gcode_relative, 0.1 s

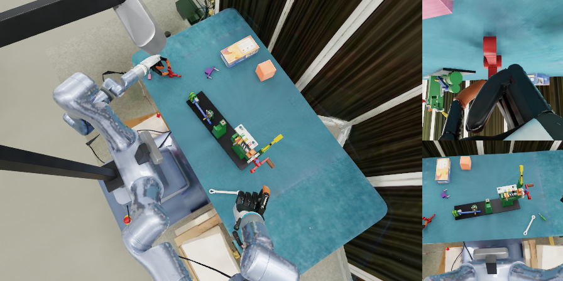R 341 -297 402, 96 6 -26, -25 -18 -95, 16, tips -34 96 110, -58 111 138, -43 77 79, -57 76 66, -73 78 56. L 311 436 45, 66 -59 -47, 66 75 0, 20, tips 12 96 116, 35 120 140, 30 83 80, 44 81 69, 59 84 56. Camera 197 -224 1051, 12 20 -97, 87 -50 0

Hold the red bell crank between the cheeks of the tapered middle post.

T1 G91 G1 X0.0 Y0.0 Z0.0 A0.0 B0.0 C0.0 S20.4
T2 G91 G1 X1.0 Y-0.7 Z-1.1 A0.0 B0.0 C0.0 S25.8
